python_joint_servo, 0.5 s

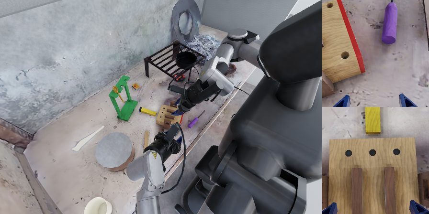R joints -84 -42 71 -131 -53 87 -7, 338 11 116, 45 21 -87, 41 -91 -1, 64. L joints 3 67 -12 -127 -76 -53 -24, 247 114 79, 8 -81 -58, -100 -9 -1, 43. Camera 106 382 750, 38 -43 -82, -74 -67 0
right.servo_j([-1.459, -0.738, 1.241, -2.279, -0.925, 1.511, -0.119])
right.gripper.move(0.064)
left.servo_j([0.056, 1.176, -0.217, -2.212, -1.334, -0.919, -0.411])
left.gripper.move(0.043)

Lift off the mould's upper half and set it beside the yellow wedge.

left.servo_j([-0.032, 1.148, -0.284, -2.206, -1.363, -0.952, -0.437])
left.gripper.move(0.044)
